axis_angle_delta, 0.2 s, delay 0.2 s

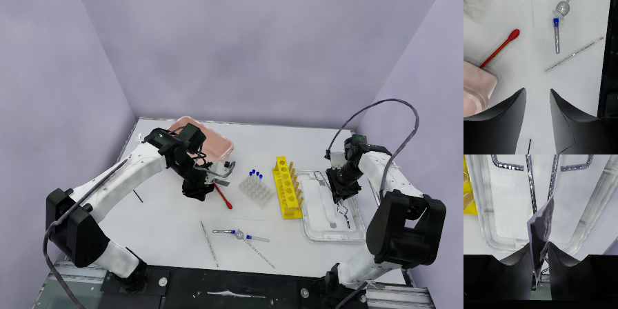R 289 -354 106, 16 0 -99, 21 -98 3, 19. L 231 107 186, -5 -52 -85, -100 6 2, 33. Camera -130 -2 835, 63 4 -78, 7 -100 0

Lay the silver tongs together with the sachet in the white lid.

right position: 1.1 0.9 -7.6; rotation: -0.03 -0.01 -1.00 8.2; gripper: 0.0
left position: -5.4 -10.2 -7.4; rotation: 0.12 -0.04 -0.99 25.1; gripper: 2.9
